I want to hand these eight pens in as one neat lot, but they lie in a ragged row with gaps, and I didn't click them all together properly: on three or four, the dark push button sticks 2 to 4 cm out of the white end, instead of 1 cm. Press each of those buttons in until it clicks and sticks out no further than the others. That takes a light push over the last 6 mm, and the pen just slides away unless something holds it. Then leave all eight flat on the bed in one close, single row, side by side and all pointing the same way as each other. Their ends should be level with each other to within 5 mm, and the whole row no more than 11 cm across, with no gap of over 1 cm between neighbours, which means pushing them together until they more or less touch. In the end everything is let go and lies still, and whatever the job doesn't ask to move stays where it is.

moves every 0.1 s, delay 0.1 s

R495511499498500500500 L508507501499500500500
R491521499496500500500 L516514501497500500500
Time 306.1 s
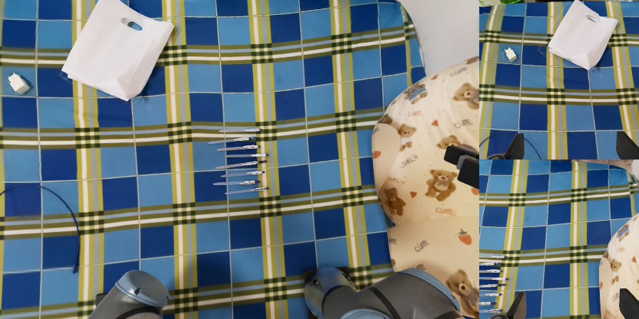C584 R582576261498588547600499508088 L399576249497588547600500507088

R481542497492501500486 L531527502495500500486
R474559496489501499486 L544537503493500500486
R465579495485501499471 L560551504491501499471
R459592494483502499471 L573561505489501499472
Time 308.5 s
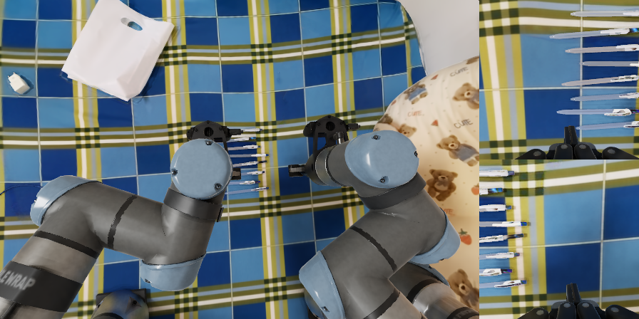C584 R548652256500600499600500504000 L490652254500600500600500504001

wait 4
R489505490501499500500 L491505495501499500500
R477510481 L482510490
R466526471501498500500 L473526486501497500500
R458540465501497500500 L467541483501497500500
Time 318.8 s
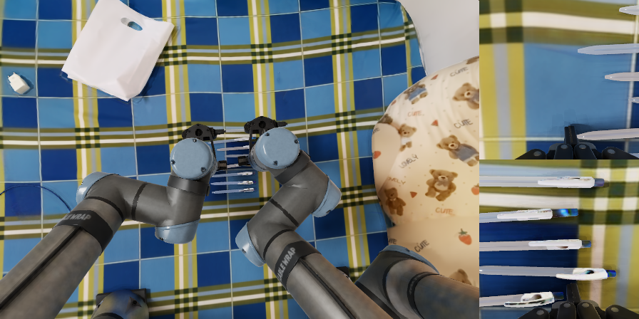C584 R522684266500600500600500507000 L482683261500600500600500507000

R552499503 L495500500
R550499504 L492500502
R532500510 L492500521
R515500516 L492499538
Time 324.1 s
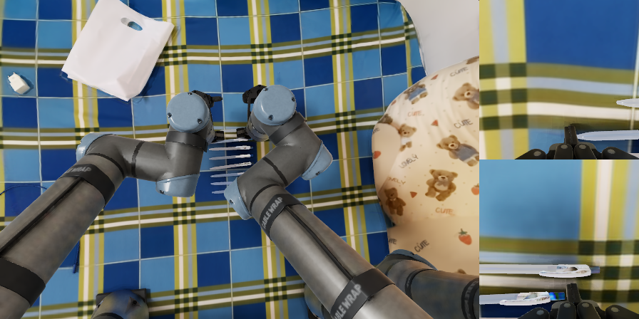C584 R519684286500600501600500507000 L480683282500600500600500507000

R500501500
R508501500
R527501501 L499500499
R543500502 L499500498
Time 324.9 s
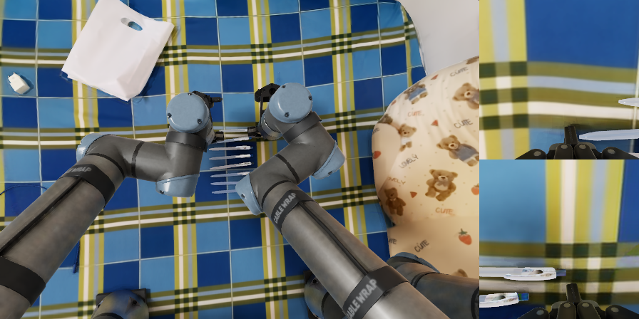C584 R530684289500600501600500507000 L479683283500600500600500507000

R500500523 L495497530
R497500514 L496499533
R498501506 L498499522
R499501501 L498499510
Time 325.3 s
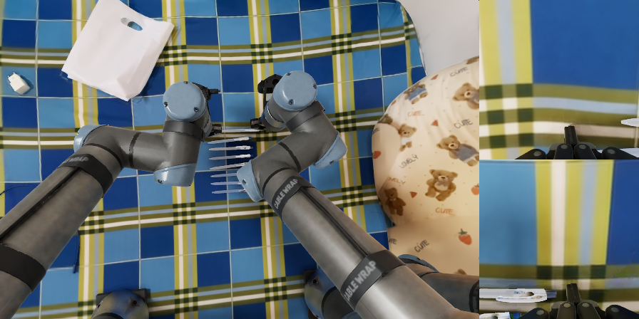C584 R530683293500600501600500507000 L478683289500600500600500507000

L499500503
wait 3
R500501498499500499500
R500501497 L499499500
R491501497
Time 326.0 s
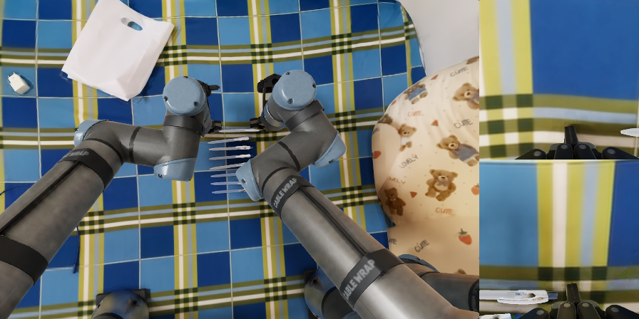C584 R530684293500600500600500507000 L478683290500600500600500507000

R481501498 L499499500
R471500499
R464499500 L500499500
R466499499 L500492501
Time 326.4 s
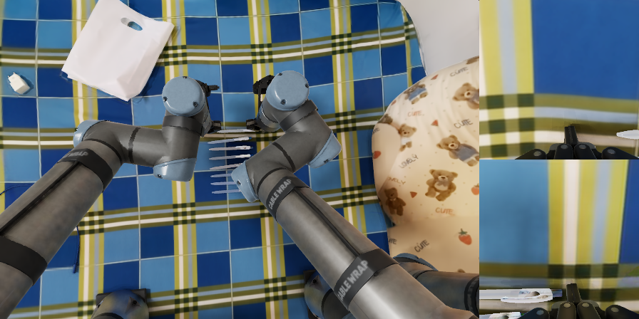C584 R524684292501600499600499507000 L478683290500600500600500507000

R470499499 L499485502
R485499501 L502481497499500500514
R498499504 L505479491
R521485502 L515486471499500500515
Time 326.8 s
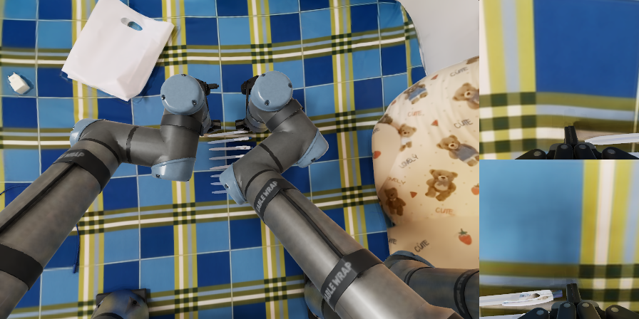C584 R519684292501600499600499507000 L478680289500600500600500507001

R539472499 L525493451500501500514
R555454478 L535499429500501500512
R567440457 L542502414500501500511
R569437433 L547502404500501500521
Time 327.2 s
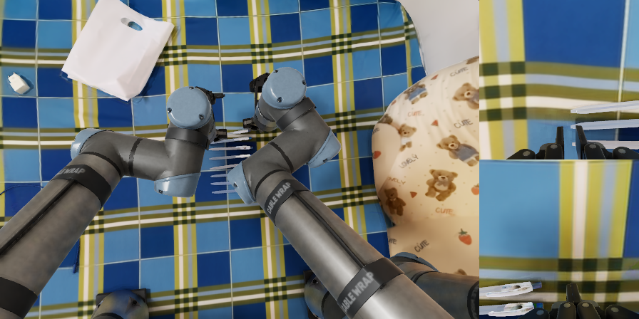C584 R528677289501600499600499507000 L484678277500600500600500507015

R569437416 L549502398499501500521
R555452413 L549501399499501500523
R541467415 L548500401499501500521
R522485438 L542500412499501500522
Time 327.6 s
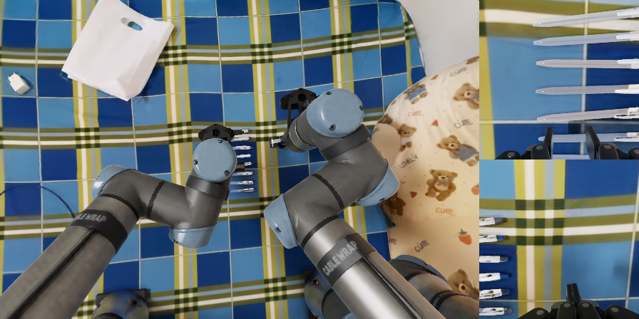C584 R544662268501600499600499507000 L497678250500600499600500506041

R507498459 L537501421500501500521
R500502482 L526509443500501500522
R498503498 L517517462500501500521
R498501504 L508519483500500500516
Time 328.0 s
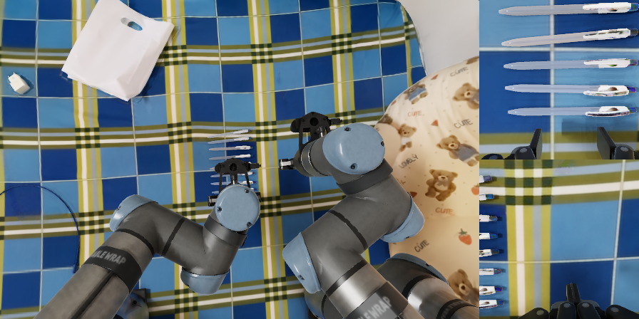C584 R545662261501600499600499507000 L504679235500600500600500505063

R499500505 L501519497500500500515
R499499504 L499515502500500501505
R500499503 L499510502
R500499502 L499506502
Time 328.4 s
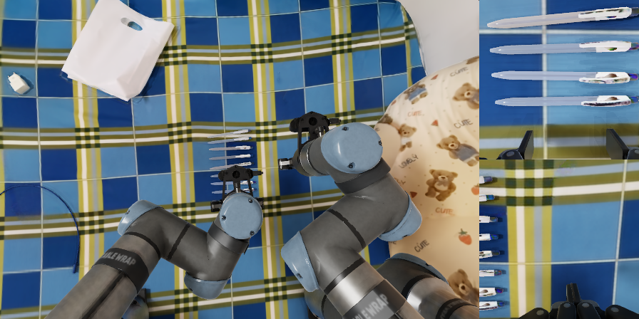C584 R545662261501600499600499507000 L504683235500600500600500505073

L499504501
L500502500
hold
hold
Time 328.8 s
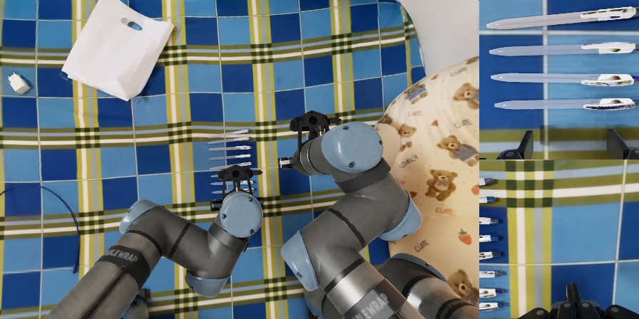C584 R545662262501600500600499507000 L504683235499600500600501505073

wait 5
L499503504
L499507507
L499507509
L499507510
L499504511
L499502512
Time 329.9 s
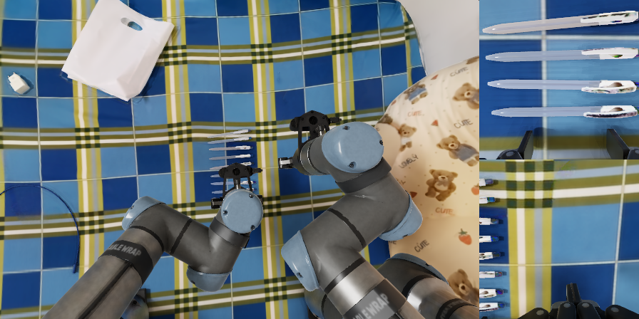C584 R545662262501600500600499507000 L504685237499600499600501505073

L498501518
L498500522
L497501525
L497501526
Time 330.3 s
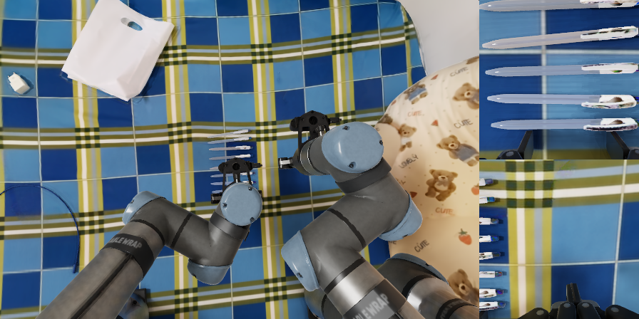C584 R545662262501600500600499507000 L504685241499600500600501505073

L497501526
L497501526
L497500526
L497500526
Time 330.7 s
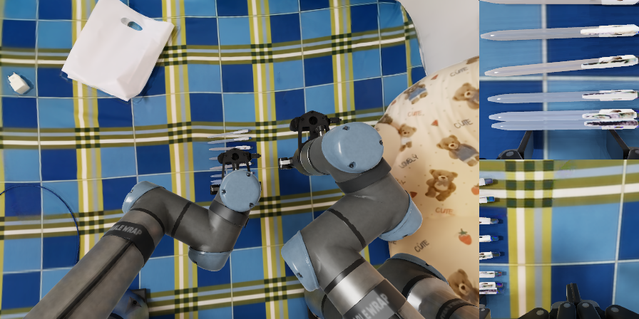C584 R545662262501600500600499507000 L503685248499600500600501505073

L497500526
L497501525
L497501525
L497501525
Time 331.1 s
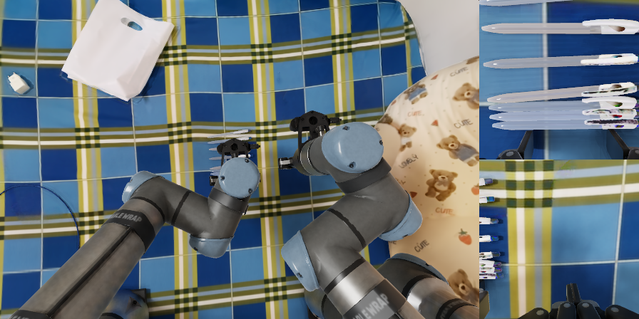C584 R545662262501600500600499507000 L503686254499600500600501505073

L497501525
L497500526
L497500526
L497500526
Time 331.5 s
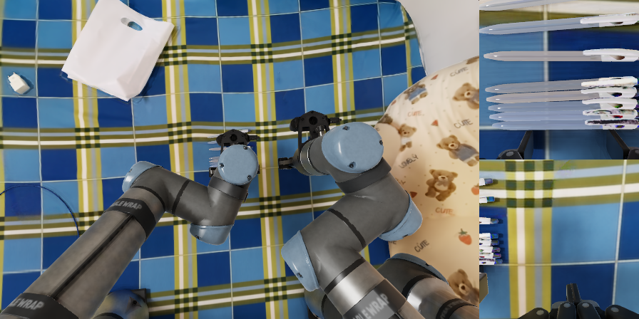C584 R545662262501600500600499507000 L502686260499600500600501505073

L497500525
L497500525
L497500525
L497500526
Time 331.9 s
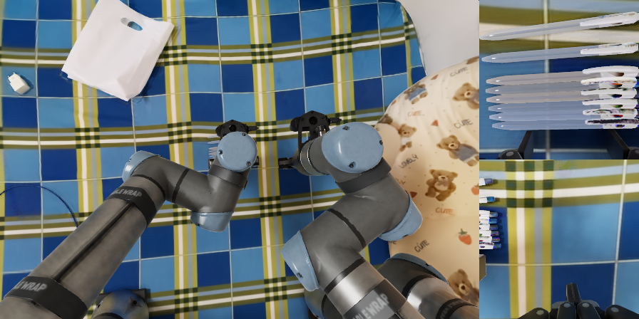C584 R545662262501600500600499507000 L502686265499600500600501505073

L497500525
L497500525
L497500520
L498501515
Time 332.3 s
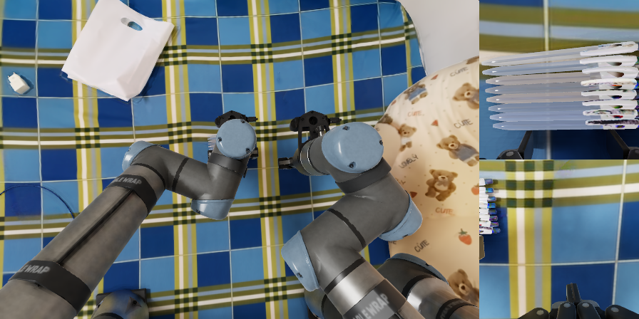C584 R545662262501600500600499507000 L502686271499600500600501505073

L498501506
L499501498
L499495493
L500489490
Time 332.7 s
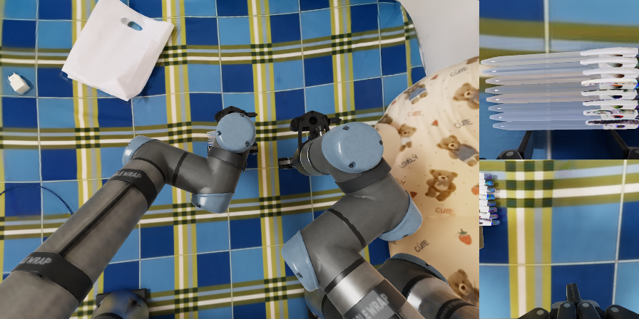C584 R545662262501600500600499507000 L501686272499600499600501505073

L500479492
L500472494
L500475497
L500480500
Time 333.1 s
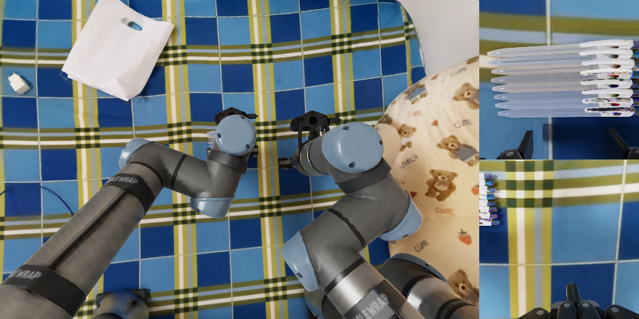C584 R545662262501600500600499507000 L501681270499600499600501505073

L500488501
L500496501
hold
hold
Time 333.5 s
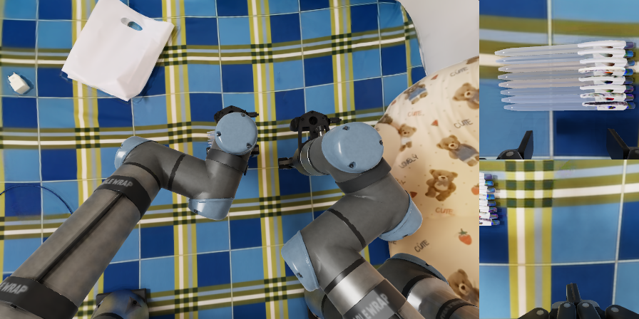C584 R545662262501600500600499507000 L501679271499600499600501505073

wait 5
R483499513 L488488499
R466498525 L478476499500499499500
R446503540 L464460498500499499506
R432508550 L454448498500498499506
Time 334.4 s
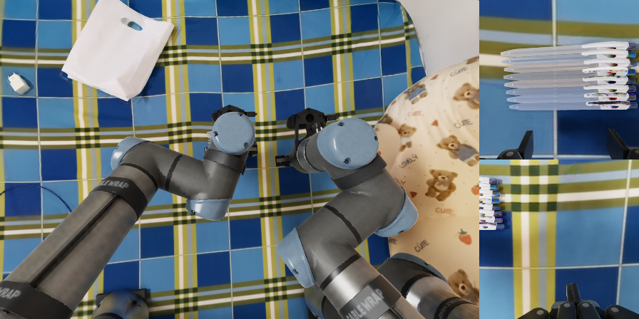C584 R540662265501600500600499507000 L498676271499600500600501505073

R431526550 L449443498500498499509
R435543548 L447441498500498499509
R454557533 L453447498500498500507
R472567520 L459453497500499500506
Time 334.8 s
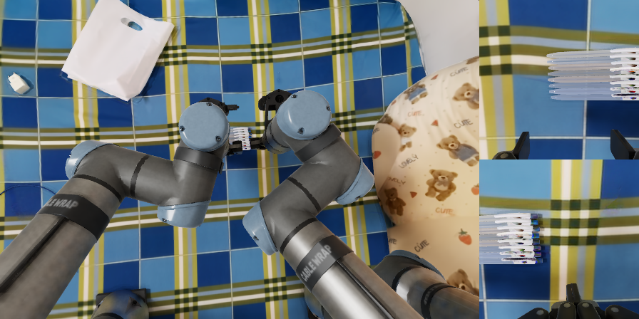C584 R523670278501600500600499507000 L485661271500600500600500507081

R489558507 L473469498500499500506
R500547499 L485482498501499500506
R503531496 L495493499
R502519496 L501499500
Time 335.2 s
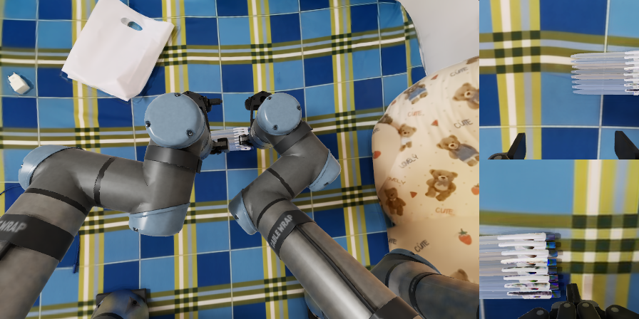C584 R522682279500600500600500507000 L480656270500600500600500508087

R498510497 L502501500
R494505498
R493503498
R493502499
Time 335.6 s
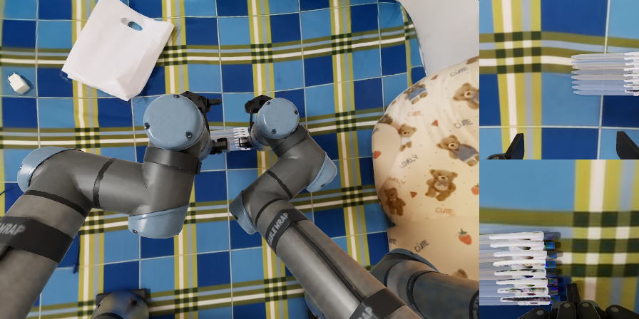C584 R521684279501600500600499507000 L480656270500600500600500508088

R495501500
R498500500
hold
hold
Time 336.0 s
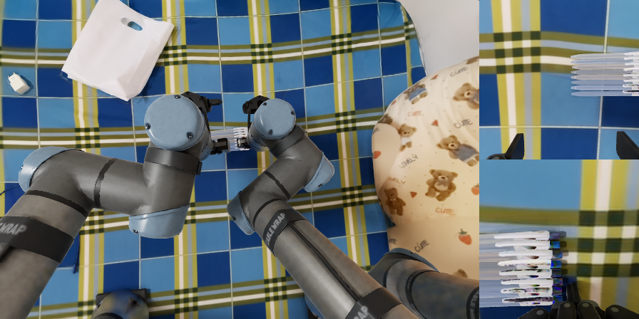C584 R520684279501600500600499507000 L481656270500600500600500508088

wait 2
R503492500
R506484501
R511461500
R515441500
R534426498500500501514
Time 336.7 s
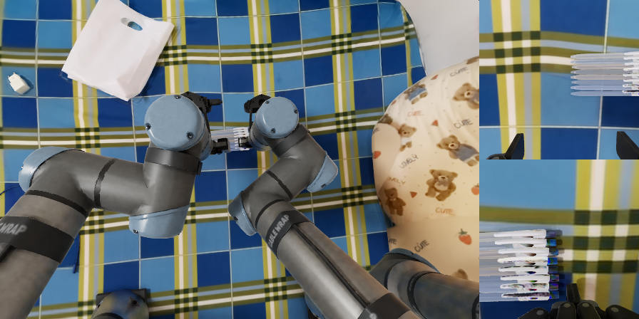C584 R522677279501600500600499507000 L481656270500600500600500508088

R552418496500500501514
R572424493500500501534
R586433491500500500534
R586456491500500500540
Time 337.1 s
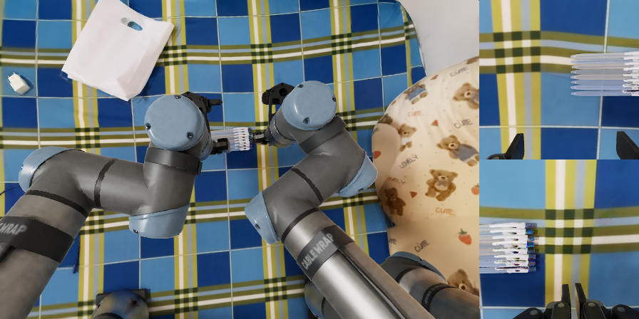C584 R537659278500600500600500507019 L481656270500600500600500508088

R582477491500500500539
R559493492500500500540
R538502495500500500538
R517504497500500500540
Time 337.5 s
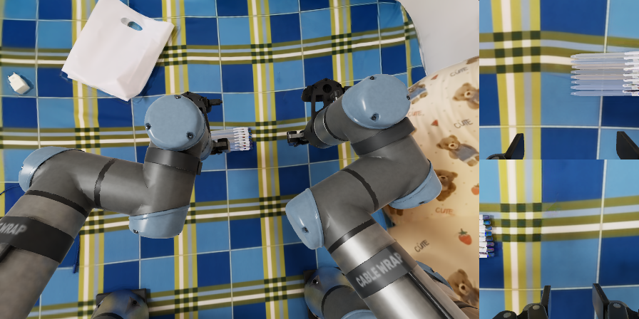C584 R552655276500600499600500507051 L481656270500600500600500508088

R503503499500500500536
R498502500500500500528
R497501500500500500519
R497501500500500500509
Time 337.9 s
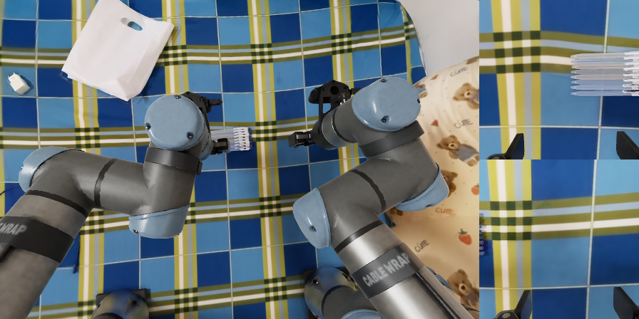C584 R553655276500600500600500507086 L481656270500600500600500508088

hold
hold
hold
hold
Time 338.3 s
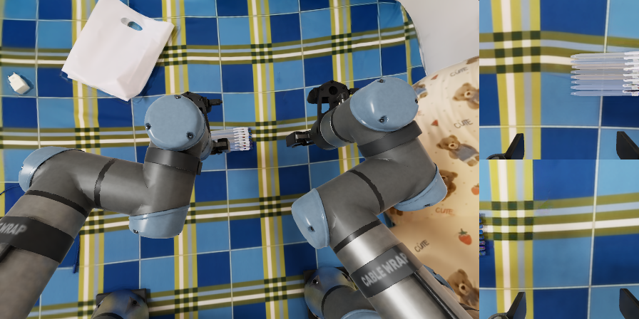C584 R553656276500600500600500507088 L481656270500600500600500508088

hold
hold
hold
hold
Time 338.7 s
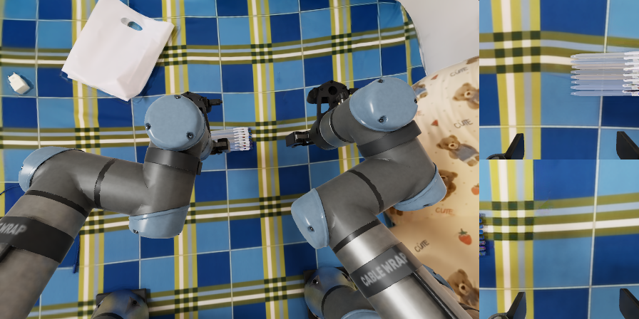C584 R553656276500600500600500507088 L481656270500600500600500508088

hold
hold
hold
hold
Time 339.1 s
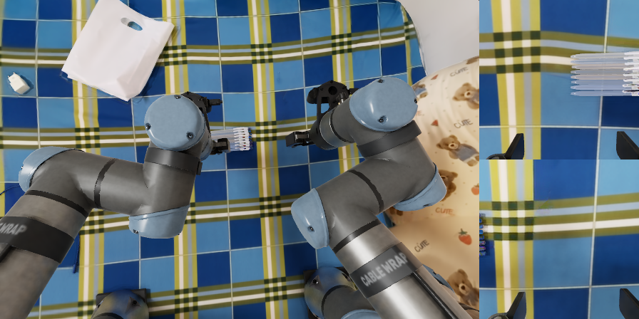C584 R553656276500600500600500507088 L481656270500600500600500508088

hold
hold
hold
hold
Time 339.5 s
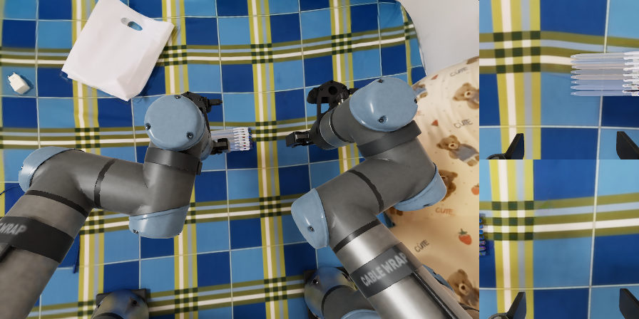C584 R553656276500600500600500507088 L481656270500600500600500508088

done
